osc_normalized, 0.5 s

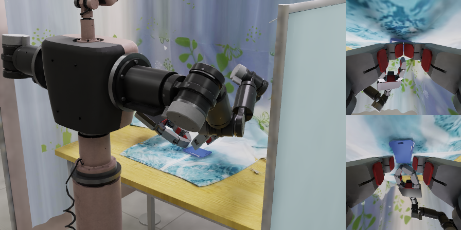R 521 -56 59, 13 68 -72, -98 18 -1, 58. L 541 20 27, 15 -85 -50, 98 18 0, 3. Camera -843 -989 752, 74 59 -33, 62 -78 0

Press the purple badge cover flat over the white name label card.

[-0.005, -0.030, 0.000, 0.000, 0.000, 0.000, -0.09, 0.000, 0.000, 0.000, 0.000, 0.000, 0.000, 0.95]
